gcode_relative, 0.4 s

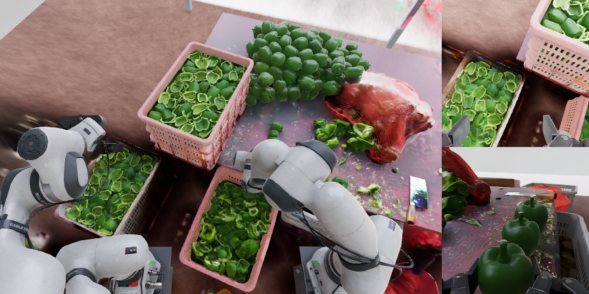R 397 -347 42, -9 -95 -28, -100 9 2, 60. L 346 441 390, 45 -2 -89, 2 -100 3, 89. Camera -82 37 1186, 48 1 -88, 0 -100 -1

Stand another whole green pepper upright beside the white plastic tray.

T1 G91 G1 X0.0 Y0.1 Z-0.5 A0.0 B0.0 C0.0 S27.4
